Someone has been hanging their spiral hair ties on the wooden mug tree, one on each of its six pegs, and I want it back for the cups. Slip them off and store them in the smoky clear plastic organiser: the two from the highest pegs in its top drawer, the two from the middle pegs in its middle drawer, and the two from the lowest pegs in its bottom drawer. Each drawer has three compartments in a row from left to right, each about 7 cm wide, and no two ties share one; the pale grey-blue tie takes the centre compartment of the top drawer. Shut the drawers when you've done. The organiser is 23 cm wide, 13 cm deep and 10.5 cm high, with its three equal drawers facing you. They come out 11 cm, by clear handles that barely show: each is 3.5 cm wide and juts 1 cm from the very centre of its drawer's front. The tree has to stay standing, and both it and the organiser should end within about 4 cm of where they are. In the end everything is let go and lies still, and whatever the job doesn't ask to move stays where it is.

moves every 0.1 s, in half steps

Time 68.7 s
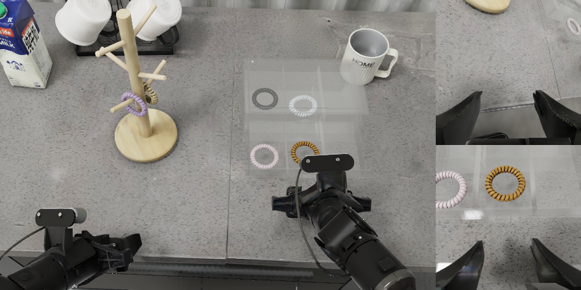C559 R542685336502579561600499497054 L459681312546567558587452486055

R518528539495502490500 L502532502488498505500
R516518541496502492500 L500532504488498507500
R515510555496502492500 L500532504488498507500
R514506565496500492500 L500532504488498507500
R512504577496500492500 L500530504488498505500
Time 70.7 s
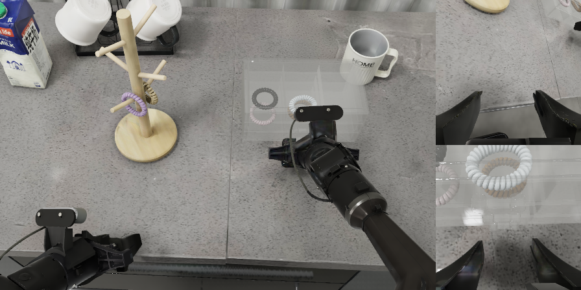C559 R543689361502579561600500497054 L459681312546567558587452486055

R505496484500500494500 L500532502488498507500
R505494486500498494500 L500532504488498507500
R507494486500498494500 L500532504488498505500
R507494484500498492500 L502532502488498505500
R507494484500500492500 L502532502488500505500
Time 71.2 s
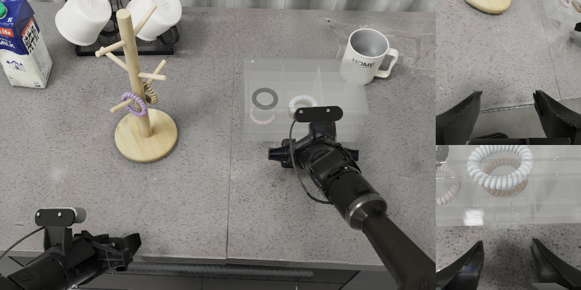C559 R542689361502579562600500497054 L459681313546567559587452487055

R507496486498500492500 L502532502488498505500
R507496486498500494500 L502532502488498507500
R509496485498500494500 L502532502488498507500
R509496485498500494500 L500532504488500507500
R509496485498500494500 L500532504488500505500
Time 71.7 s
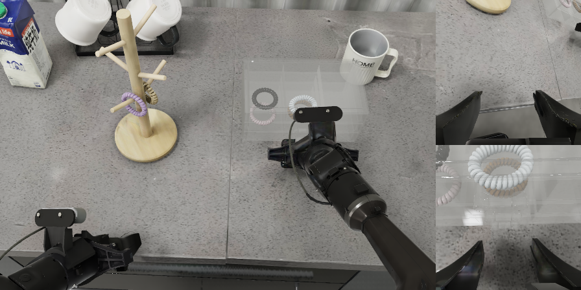C559 R542689361502578562600500497054 L459681313546567559587452487055

R509496485498500494500 L502532502488500505500
R509496485498500494500 L502532502488498505500
R507498488498500494500 L502532502488498505500
R505500490498500494500 L500532504488498505500
R506502492 L500532504488498507500
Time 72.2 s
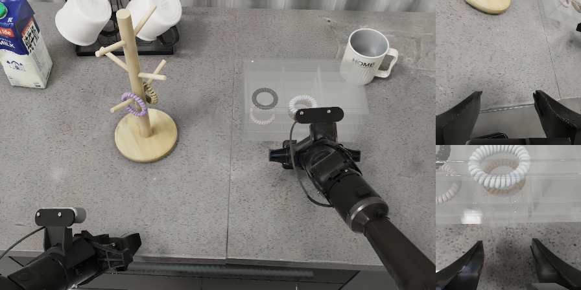C559 R543688360503578562600498497054 L459681313546567559587452486055

R504504494 L502532502488498507500
R504504494 L502532502488498507500
R504504496 L502532502488500505500
R504502496 L502532502488500505500
R502502496 L502532502488500505500
